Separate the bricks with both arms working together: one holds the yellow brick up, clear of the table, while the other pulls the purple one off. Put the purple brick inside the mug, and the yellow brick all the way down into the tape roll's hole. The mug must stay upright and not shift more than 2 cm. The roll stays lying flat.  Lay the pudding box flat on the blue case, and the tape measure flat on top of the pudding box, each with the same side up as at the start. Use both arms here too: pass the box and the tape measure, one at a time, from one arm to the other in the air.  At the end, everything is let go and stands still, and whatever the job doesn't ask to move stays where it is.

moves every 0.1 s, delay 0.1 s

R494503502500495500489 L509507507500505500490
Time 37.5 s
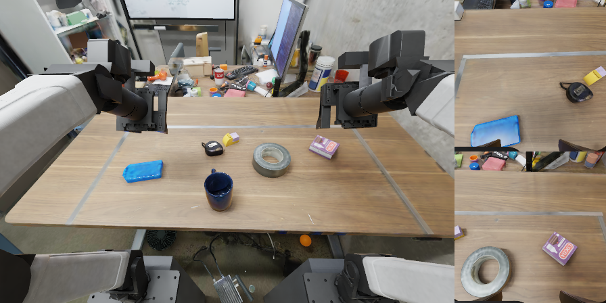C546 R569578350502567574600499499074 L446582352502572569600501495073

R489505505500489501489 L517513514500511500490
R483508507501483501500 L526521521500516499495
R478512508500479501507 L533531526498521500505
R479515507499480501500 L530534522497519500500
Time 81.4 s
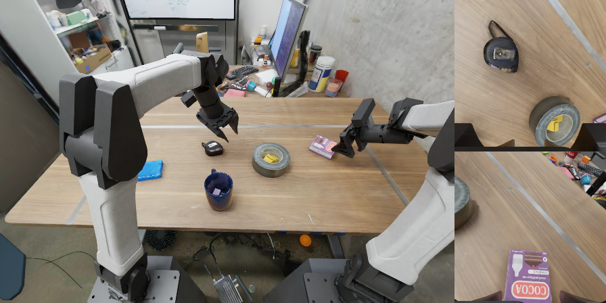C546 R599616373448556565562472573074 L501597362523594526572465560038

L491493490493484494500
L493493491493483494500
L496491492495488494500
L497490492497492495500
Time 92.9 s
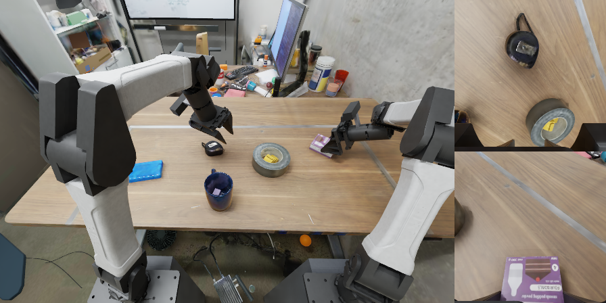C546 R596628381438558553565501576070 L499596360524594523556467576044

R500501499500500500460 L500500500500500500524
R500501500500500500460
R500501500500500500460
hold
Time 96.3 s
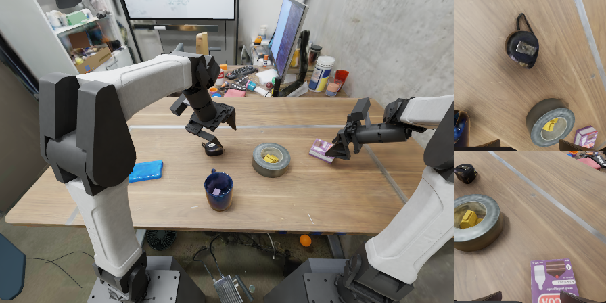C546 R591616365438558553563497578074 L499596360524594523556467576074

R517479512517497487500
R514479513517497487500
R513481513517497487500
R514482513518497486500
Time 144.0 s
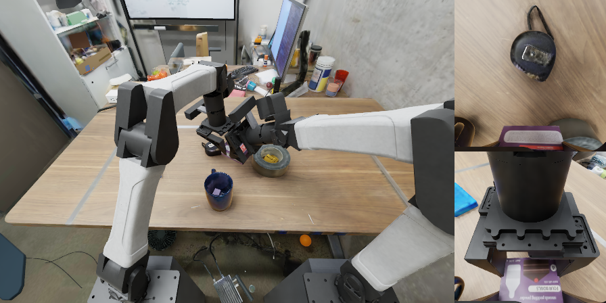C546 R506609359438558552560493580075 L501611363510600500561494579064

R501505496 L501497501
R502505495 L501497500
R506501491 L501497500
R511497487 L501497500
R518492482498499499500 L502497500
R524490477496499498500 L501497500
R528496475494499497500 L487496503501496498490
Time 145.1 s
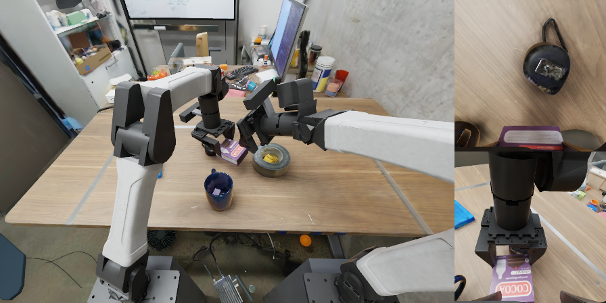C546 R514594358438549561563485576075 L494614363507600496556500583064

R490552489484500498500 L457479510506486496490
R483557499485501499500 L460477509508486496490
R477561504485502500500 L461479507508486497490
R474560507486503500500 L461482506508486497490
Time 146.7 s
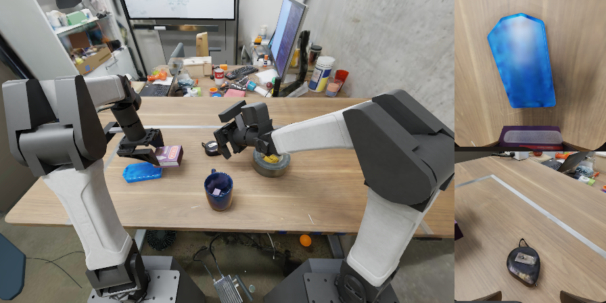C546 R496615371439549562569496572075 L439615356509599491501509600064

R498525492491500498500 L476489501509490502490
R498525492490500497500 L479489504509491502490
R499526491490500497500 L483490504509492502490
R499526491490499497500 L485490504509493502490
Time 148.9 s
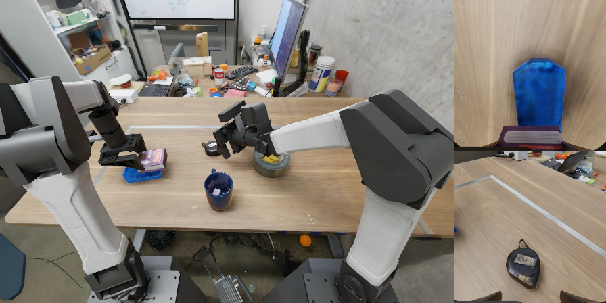C546 R496616371439548562570496571075 L427616352508599493486508599064

R500522490491499497500 L496492506505498501490
R501522490491499497500 L497496505504498500490
R501522490491499497500 L498497504503499500490
R501522491491500497500 L498497504503499500490
R501523490491500497500 L498497503503499500490
R501522491491499497500 L498497503503499501490
R500522490491499497500 L498497503503499501490
R500522490491499497500 L498497503
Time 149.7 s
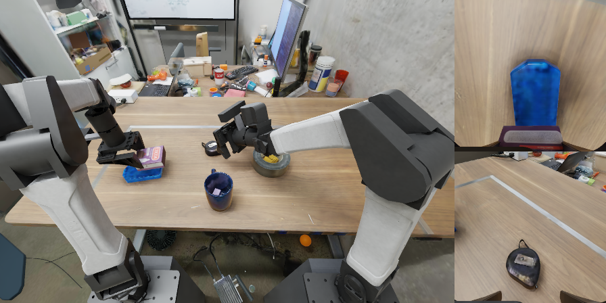C546 R496616371439548562570496571075 L426614353507600496485505599064

R501522491491499497500 L498497503
R501522491491499497500 L499497502
R501522491491499497500 L499497502
R501522490491500497500 L499497502
R501522491491500497500 L499496503
R501521490492499497500 L499496503
R501519491492499497500 L499496502
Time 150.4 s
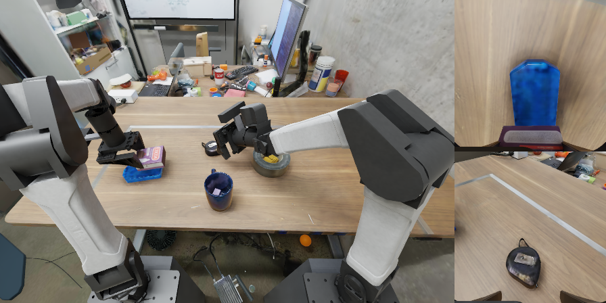C546 R496617371439549562570497571075 L426614353507600497484504599064

R501518491493499497500 L499497502
R501517491493499497500 L499497502
R501517491493499497500 L499498502
R501517491493499497500 L499498502
R501517491493499497500 L499498502
R501517491493499497500 L499498501
R500516492493499498500 L499498501
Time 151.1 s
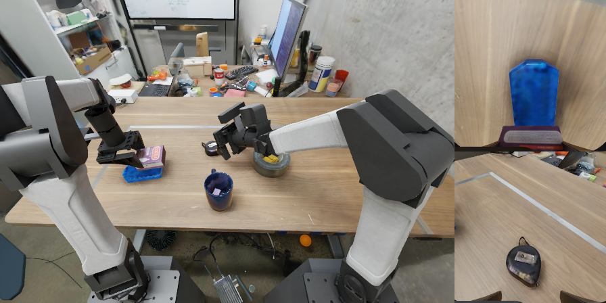C546 R496618371439551561570497571075 L426614353507600497484504599064

R500511493495499499500 L499498501
R499505496 L499498501
R498500498 L499498501
R498499498 L499498501
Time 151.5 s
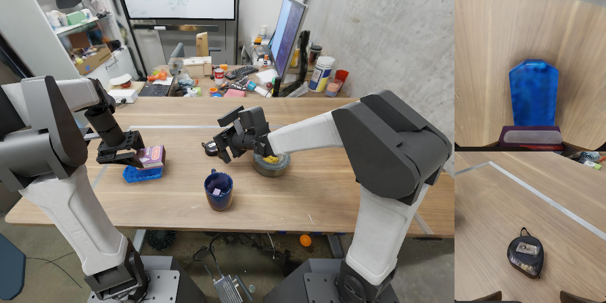C546 R497622369440555559570499572075 L426614353506600498484503599064

R498499498 L499498501
R496500499 L496500501
R495501500 L494502500
R493501501 L492504500
R493501502 L492506500
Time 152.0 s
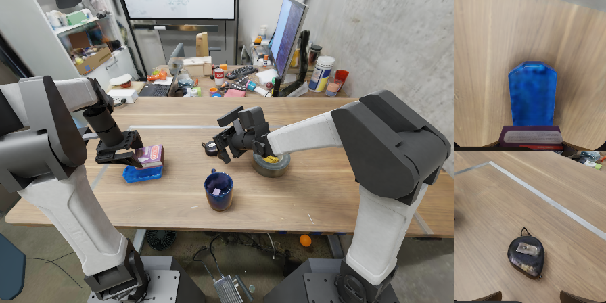C546 R496622369440555559570499572075 L425614354506600499483502598064

R493501503 L492507499
R493501503 L493508499
R494501503 L494509499
R494501502 L494510498498503499490
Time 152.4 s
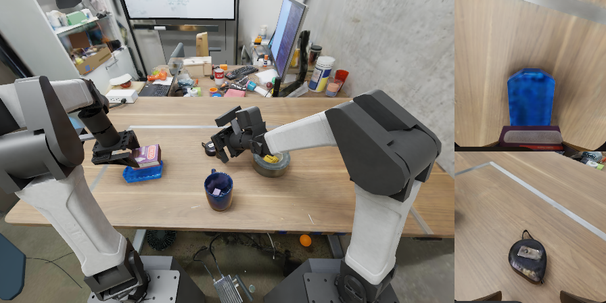C546 R494623370440555558569499572075 L422614354506600500480501598064

R495502502 L494512498498503499490
R495502503 L493513498498503499490
R495502504 L493515498498503499490
R495501504 L493516498497504498490
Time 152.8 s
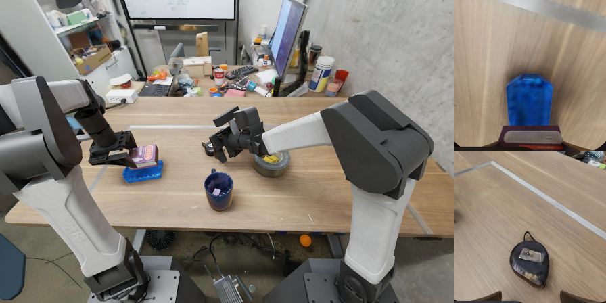C546 R493623371439555558569500572075 L420614354505600502480499598064

R495501504 L493518498497504498490
R495501504 L493518498496504498490
R496501503 L495519499496504498490
R496503504 L496521499496504498490
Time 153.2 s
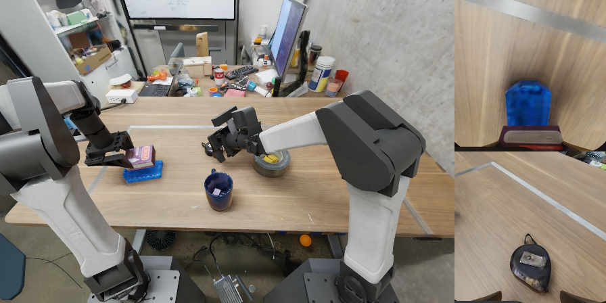C546 R491624372439555557569500573075 L417614353505600503480498598064

R495504505 L496522499496503498490
R494504507 L495523499496503498490
R495503506 L496523498496503498490
R495502506 L499524497495503497490
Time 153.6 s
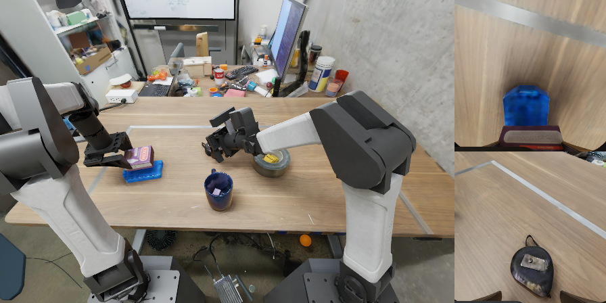C546 R489626373439555557568500573075 L415616354504600504480497598064

R495502507 L501525497495504497490
R495503508 L501525497495504497490
R496503507 L502524497495503497490
R496503507 L502524496495503497490
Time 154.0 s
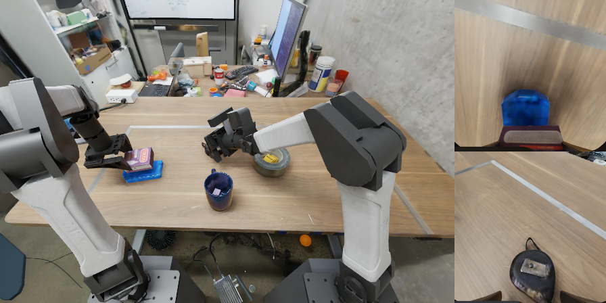C546 R488627374439555556568501573075 L415618354504600503481498598064

R495502507 L502524497495503497490
R494502508 L502525497495503497490
R495502507 L502524497495503497490
R496503507 L502521497496503498490
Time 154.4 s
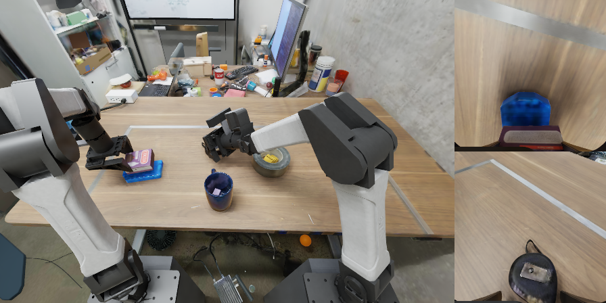C546 R486628375438555556568501573075 L415620354505600503481498598064

R496503508 L502519496496503498490
R495503509 L502518497496503498490
R496502508 L502516497496503498490
R498500505 L502515497496503498490
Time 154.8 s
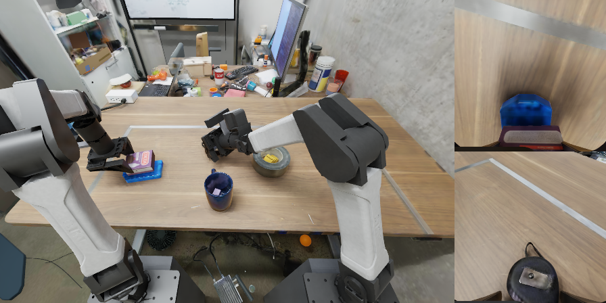C546 R485629377439555556568501573075 L415621354505600503481498598064

R499499504 L502515497496503497490
R500498504 L502516496495503497490
R500498504 L502516496495503497490
R500498504 L502516497495503497490
R500499504 L502515497495503497490
R500499503 L502515497495503497490
R500498503 L502515497496503498490
R499499503 L502515497496503498490
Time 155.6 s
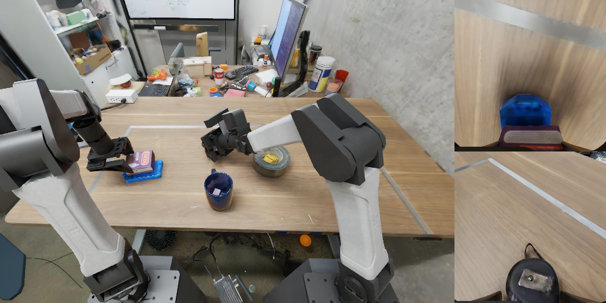C546 R485630377439555557568501573075 L415621354504600503481498598063

R499499503 L502515497496503497490
R499499503 L502515496495503497490
R499498503 L502515496495503497490
R499498503 L502515497495503498490
R500499503 L503515497495503497490
R500499503 L502515496495503497490
R499499502 L502515496495503497490
R499498502 L502515497495503498490
R500498503 L503515497496503497490
R499498503 L502515497496503497490
R500498502 L502515497495503497490
R500498502 L503515497495503498490
R500498502 L503515497496503498490
R500499502 L502515497495503497490
R500498502 L503515497495503497490
R500498502 L503515497495503497490
R500498502 L503515497496503497490
R500499502 L503515497496503497490
R499498502 L503515497495503497490
R500499502 L503515497495503497490
R500499502 L502515497496503497490
R499498502 L504521495494504497490
R499498502 L505526494492505496490
R499499502 L505529493491505495490
R499498502 L505527494492505495490
R499499502 L505521495494504496490
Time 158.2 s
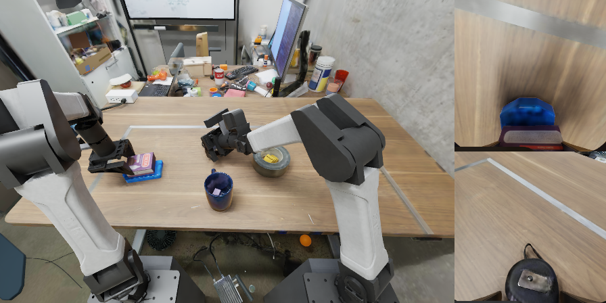C546 R485630377439555557569501573075 L415624353506600500482501598063

R499499502 L504517496495504497490
R499498502 L503510498497502498490
R499499502 L501503500499501499490
R499498502 L501503499
R499499502 L501503499
R499499502 L501503499
R499498502 L501503499
R499498502 L501503499
R499499502 L501503499
R499498502 L501503499
R499498502 L501503499
R499498502 L501503499
R499499502 L501503500
R499499502 L501503499
R499498502 L501503500
R499499502 L501503500
R499499502 L501503500
R499499502 L501503500
R499499502 L501503500
R500499502 L501503500
L501503500
L501503500
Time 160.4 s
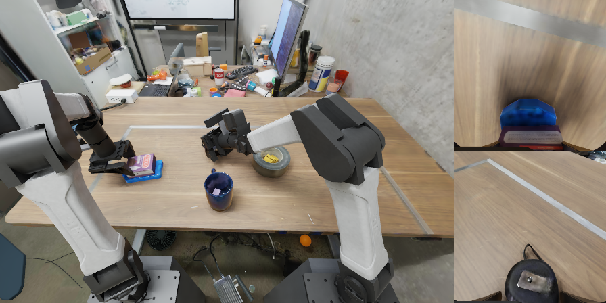C546 R485630378439555557569500573075 L415624353506600500483501599063

L501503499
L502502499
L501502499
L501502499
L501502499
L502502499
R500500500500500499460 L501502499499500500514
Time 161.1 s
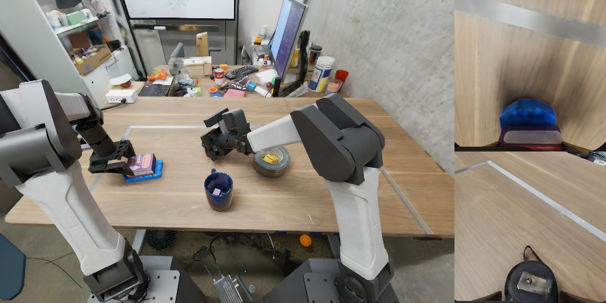C546 R484629378439554558569500573075 L415624353506600500483501599063

R500500500500500500460 L501502499499500500511
R501500500500500500460 L501502499499500500511
R500500500500500500460 L501502499
R500501499500500499460
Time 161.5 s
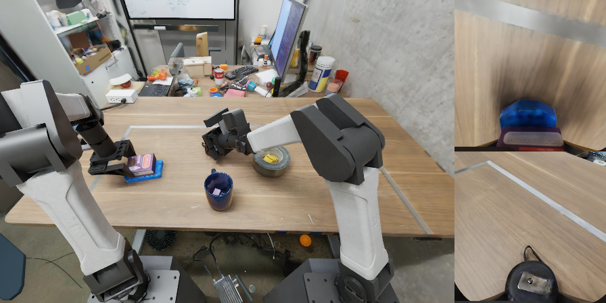C546 R484629378439554558569500572060 L415625353507600499484502599075

R500501499500500500460
R501500500
R500501500
R500501499
hold
R500501499
R500501500 L500489499
R501500500 L500479499
R500489500 L501469500
R500477499 L501461500
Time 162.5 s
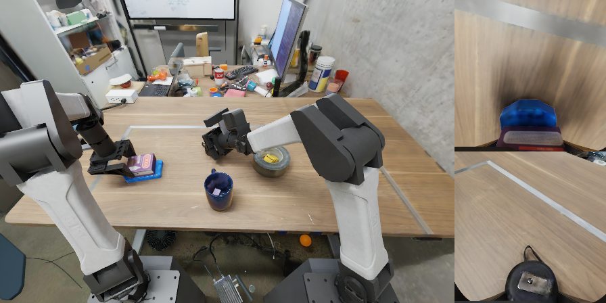C546 R484629378439554558569500572060 L415624354507600499484502599075

R500466499 L502458499
R500455499 L504456497
R500457500 L505464496
R500457500 L505473495
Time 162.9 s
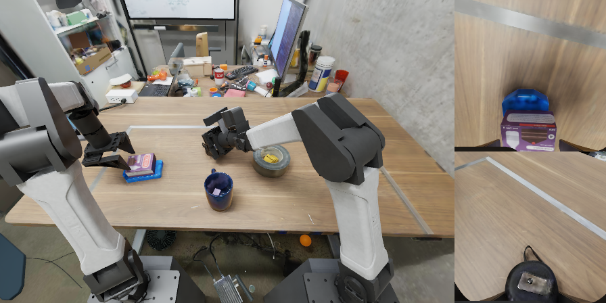C546 R485629378440558556569501572060 L414616355507600499484503599075

R499460502504500502490 L505481495
R498462502504500503490 L504483497
R497462503505500503490 L503483499
R497461504505500504490 L503483500503499502500
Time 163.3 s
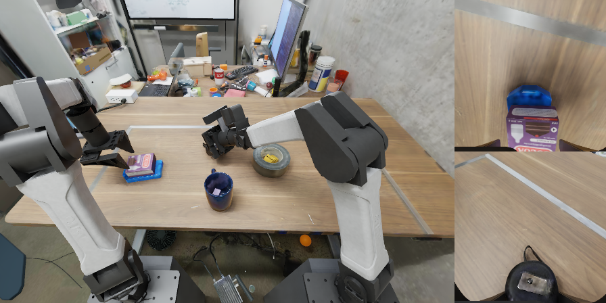C546 R485628377441560555569502572060 L415614354508600497484505599074

R497461504506500504490 L503483500503499502500
R496460504506499504490 L503483500503499502500
R496460505506499504490 L503483500503499502500
R496460504506499504490 L502483500503499502500
R496460505506499504490 L502483501503499502500
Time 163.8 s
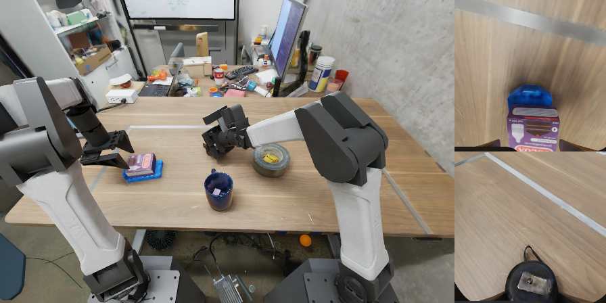C546 R486628377442560555569502572060 L415614354508600496484505599074

R496461505506499504490 L502485501503499502500
R496461505506499504490 L501487501503500501500
R496461505506499504490 L501488501503500501500
R496461504506500504490 L501488501503500501500
R497461504506500504490 L501488501503500501500
R496461504506499504490 L501488501503500501500
R496462504506499504490 L501488501503500502500
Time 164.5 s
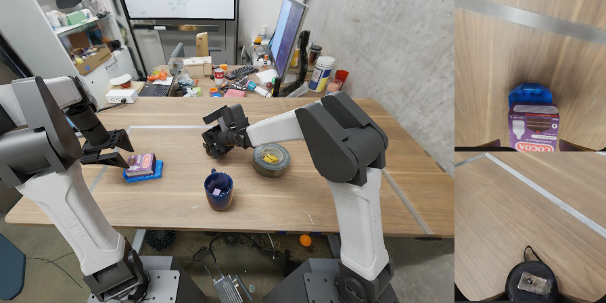C546 R486628377442560555569502572060 L415613353508600497483504599074

R496461504506499504490 L501489501
R496461504506499504490 L501493501
R496461504506499504490 L501497501
R496461504506499504490
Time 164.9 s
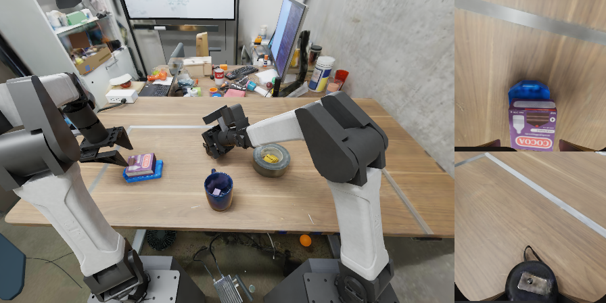C546 R486628377442560555569502572060 L415610354507600499483502599074

R496461504506499504490
R496463505506500504490
R496469505506500504490
R498482503504500502490
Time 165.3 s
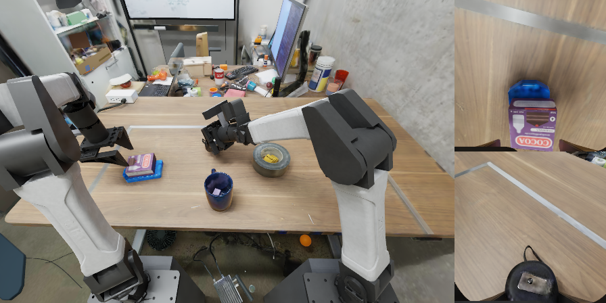C546 R485621378441557557569501572060 L416610354507600499484502599074

R500496500
R500502499
R500503499
R500503499
R488499492501494499490 L509490500502504500500
R476495484502488499490 L519481501504508500500
R465491477503483498490 L529473501505513500500
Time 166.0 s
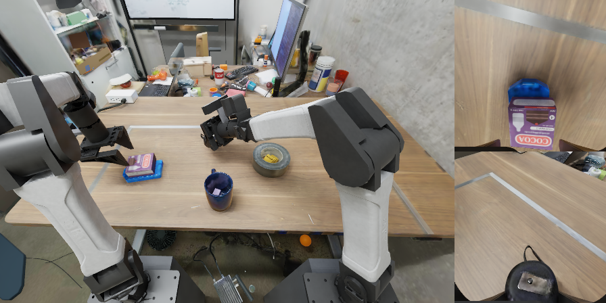C546 R484617378439555558569500573060 L417609354506600500484501599074

R458489473504479497490 L533469501506515500500
R460491472503479497490 L531472500506515499500
R462494472503479497490 L531475498504515498500
R465499472502479496490 L532476497503514498500
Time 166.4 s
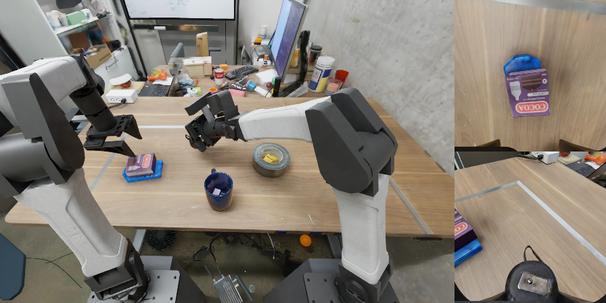C546 R471611372431553550556496582060 L426599355505600506497494600074

R468503474501479495490 L531478497502513498500
R466505473501479495490 L528484497502512497500
R467510474501479494490 L523490497501510497500
R470520474499481493490 L517496497501508497500
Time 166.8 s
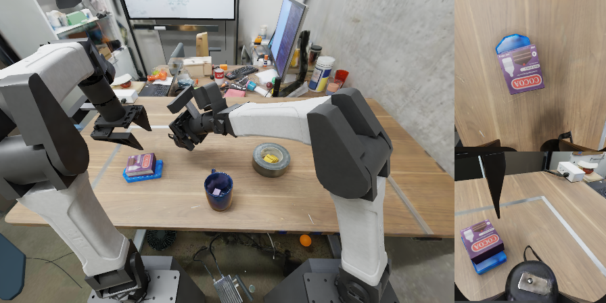C546 R461602365423550541542491590060 L436592355506599510508490599074

R477529477497483492490 L514498498500507498500
R483534480496485492490 L509499498500505498500
R487534483496487492490 L505500498500504498500
R488531486497489493490 L503500499500503498500
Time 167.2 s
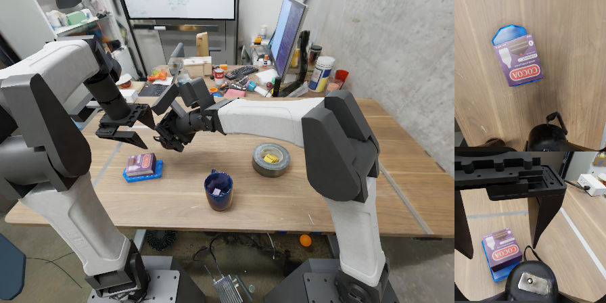C546 R453600360420551531528488595060 L439591355507599509512490599074

R488528487497490494490 L502500499500503499500
R488527488498491495490 L502500499500503499500
R489527489497491495490 L502500499500503499500
R489528489497491495490 L502500499500503499500
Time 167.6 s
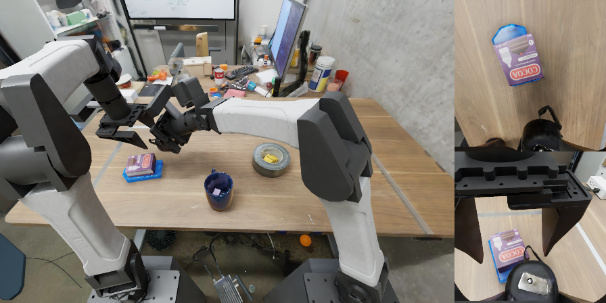C546 R450599358419552527524486596060 L439591355507599509513490599074

R489529490497491495490 L502501499500503499500
R491530490497492495490 L501501499501503499500
R494530491497493495490 L501501500
R496531493497494495490
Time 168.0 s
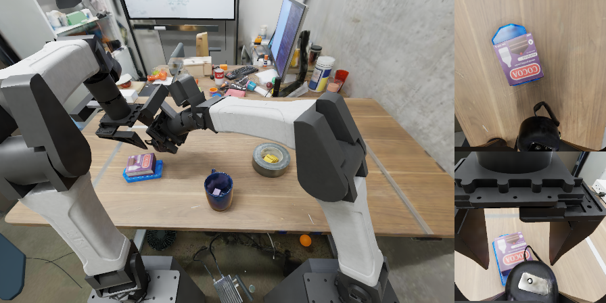C546 R448599357418552525520486597060 L439591355507599509514490598074

R496530494497495496490
R496529495497495496490 L501502500
R496529495497495496490 L501502500
R496529495497495496490
R496529495496495496490 L500502500
R496529495496495497490 L500502500
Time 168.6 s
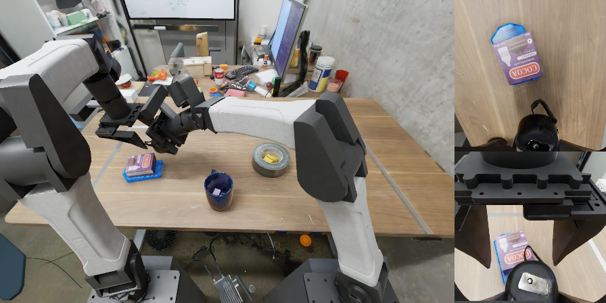C546 R448599356419553524520486597060 L440590355508599510515489598074

R496529495497496497490 L500503501
R496529495497496497490 L500503500
R496529496497496496490 L500503501
R496529496497496496490 L500503500
R496529496497496497490 L500503500
R496529496497496497490 L500503501
R496529496497496496490 L500503501
R496529496497496496490 L500503501
R496529496497496496490 L500503500
R496529496497496497490 L500503501
R496529496497496497490 L500503500
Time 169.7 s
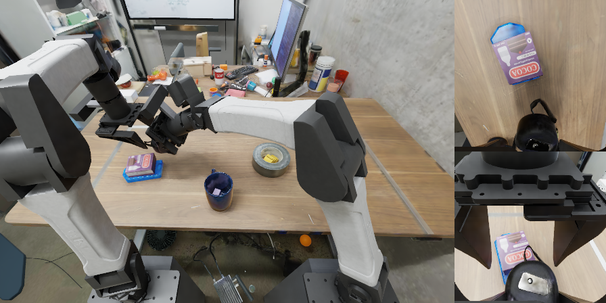C546 R448599356418553524519486597060 L440590355508599510515489598074

R497527496497496497490 L500503501
R497522496498496498490 L500503501
R497519496498496498490 L500503500
R497519496498497498490 L500503500
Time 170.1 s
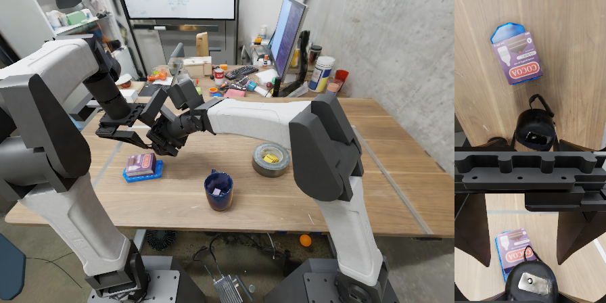C546 R448601356419554523518487597060 L440590355508599510515489598074

R497519496498497498490 L500503501
R498519496498497498490 L500503501
R498519497498497498490 L500503500
R497519496498497498490 L500503501
R498519496498497498490 L500503500
R498519497498497498490 L500503500
R498519497498497498490 L500503500
R496527495497496497490 L500503501
R496533494496495497490 L500503500
R495537493496494496490 L500503500
R495534493496494497490 L499503500
R496527494497495498490 L499503500
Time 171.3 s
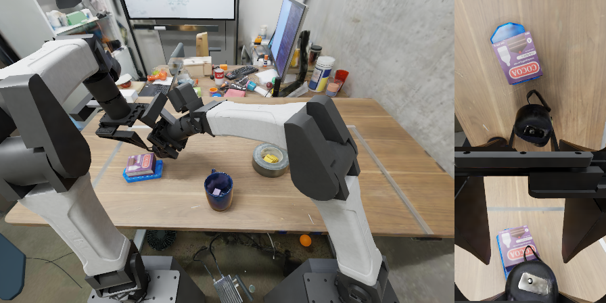C546 R447605356419555520517488598060 L440590355508599510515489598074

R497520494498496499490 L500503500
R498507497500498500490 L499503500
R500498500501499500490 L499503501
L500503500
L499503501
L499503501
L499503501
L499503501
L499503501
